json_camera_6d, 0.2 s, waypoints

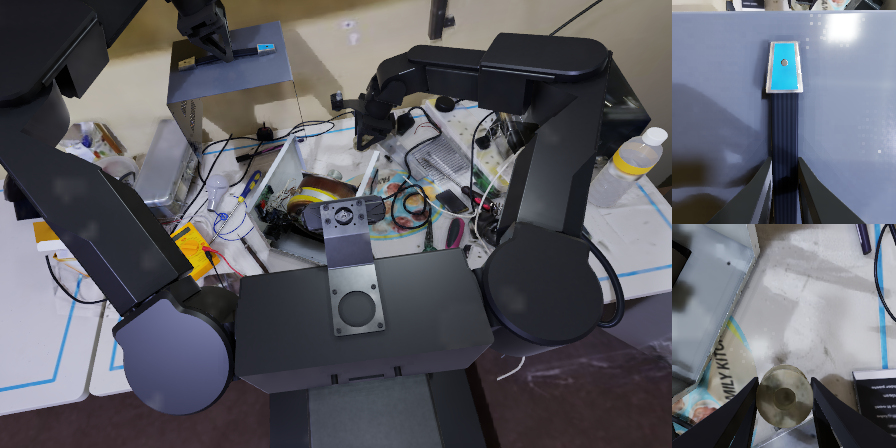R 58 -198 857, -33 54 78, -8 -84 54, 40. L -199 -312 660, 32 47 82, 19 82 -54, 18. Base. Camera 697, -9 -54 -84
{"right": {"position": [0.058, -0.198, 0.857], "rotation": [-0.942, -0.119, -0.315, -0.077, -0.835, 0.545], "gripper": 0.040}, "left": {"position": [-0.199, -0.312, 0.660], "rotation": [0.928, -0.332, -0.169, 0.194, 0.817, -0.543], "gripper": 0.018}, "base": [0.000, 0.000, 0.000]}

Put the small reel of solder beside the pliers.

{"right": {"position": [0.059, -0.200, 0.857], "rotation": [-0.942, -0.119, -0.315, -0.077, -0.835, 0.545], "gripper": 0.000}, "left": {"position": [-0.200, -0.312, 0.660], "rotation": [0.928, -0.332, -0.168, 0.194, 0.816, -0.544], "gripper": 0.000}, "base": [0.000, 0.000, 0.000]}
